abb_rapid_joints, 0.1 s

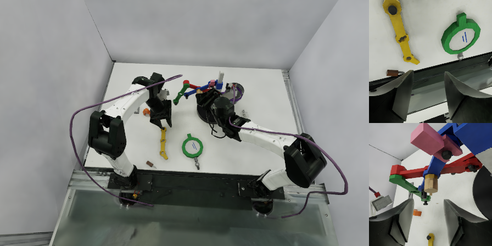R joints 45 87 51 20 24 53, 363 -12 209, 91 32 -24, 6 -71 -70, 46. L joints -19 97 79 -68 18 -21, 251 156 136, -3 -32 -95, 5 -95 32, 45. Camera -159 42 930, 47 3 -88, 6 -100 0
T_ROB_R: MoveAbsJ [44.7,86.6,51.1,20.0,23.7,53.1], vmax, fine, tool0;
T_ROB_R: g_MoveTo 46.0;
T_ROB_L: MoveAbsJ [-18.7,96.7,78.8,-68.3,18.3,-21.0], vmax, fine, tool0;
T_ROB_L: g_MoveTo 45.5;

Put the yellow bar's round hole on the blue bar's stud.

T_ROB_R: MoveAbsJ [44.6,86.0,49.2,21.8,23.0,53.4], vmax, fine, tool0;
T_ROB_R: g_MoveTo 47.0;
T_ROB_L: MoveAbsJ [-22.3,92.5,69.2,-63.9,9.9,-26.2], vmax, fine, tool0;
T_ROB_L: g_MoveTo 44.5;
